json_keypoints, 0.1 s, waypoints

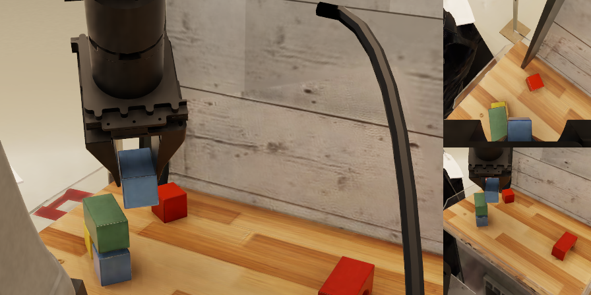R 259 95 99, 44 33 -83, 63 -77 2, 28. Camera -205 -241 390, 80 43 -42, 48 -88 0
{"arm": {"points": [206.2, 55.0, 199.4, 243.7, 113.5, 98.7, 273.9, 76.5, 99.8]}}

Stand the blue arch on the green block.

{"arm": {"points": [208.8, 76.5, 205.7, 247.5, 133.6, 107.1, 262.6, 120.5, 107.5]}}
